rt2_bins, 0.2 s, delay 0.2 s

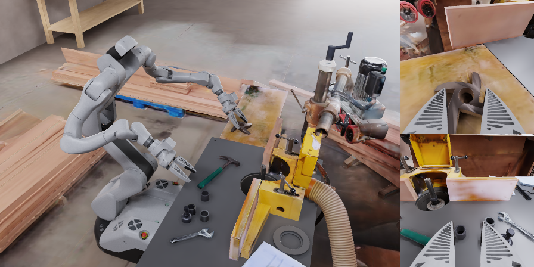R 462 -263 161, 83 -1 -56, -2 -100 0, 61. L 537 461 33, 70 -25 -67, -33 -94 0, 84. Camera 955 -1459 1288, -29 77 -56, 94 35 0

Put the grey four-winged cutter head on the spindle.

0 128 128 128 128 128 128 123 128 128 128 128 128 128 204
